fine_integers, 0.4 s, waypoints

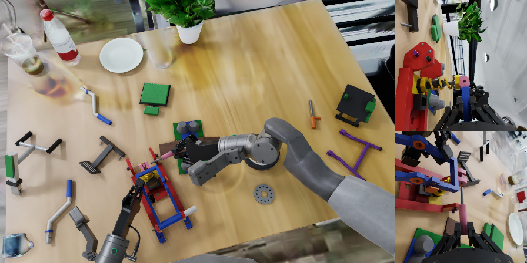R 418 111 106, 4 86 -50, 61 38 70, 11. L 327 194 100, 98 -21 0, 0 1 100, 12. Camera 123 25 878, 43 4 -90, 10 -100 0
41780,11067,10603,-8274,-23594,-13746,1111,32724,19381,10004,12958,10587,10440,1176

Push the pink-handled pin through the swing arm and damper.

41285,11849,10802,-8242,-23604,-13746,0,32701,19385,10001,12965,10587,10434,0
